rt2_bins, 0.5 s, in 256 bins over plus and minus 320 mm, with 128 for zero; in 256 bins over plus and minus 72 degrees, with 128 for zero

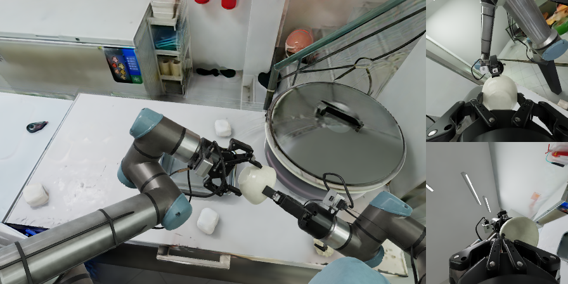R 376 -86 378, 13 92 36, 57 22 -79, 4. L 404 -39 360, 3 -87 -50, -66 36 -66, 86. Camera 78 -34 989, 54 16 -83, 29 -96 0

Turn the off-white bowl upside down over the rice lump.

0 128 128 128 128 128 128 255 128 128 129 128 128 128 119
